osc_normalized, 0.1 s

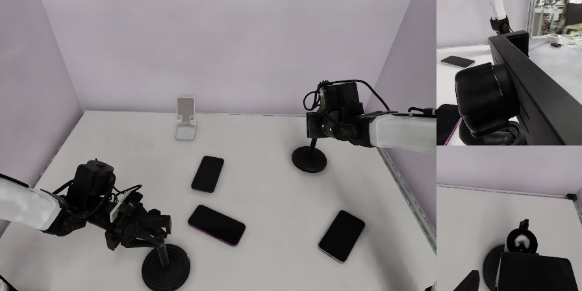R 487 -276 185, 83 -6 -55, 1 -99 12, 58. L 144 129 138, -34 -93 -14, -94 34 3, 20. Camera -170 4 676, 75 1 -67, 2 -100 1

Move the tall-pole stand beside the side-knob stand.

[0.000, 0.000, 0.000, -0.005, 0.002, -0.002, -0.26, 0.001, -0.006, 0.012, 0.001, 0.015, 0.002, 1.00]
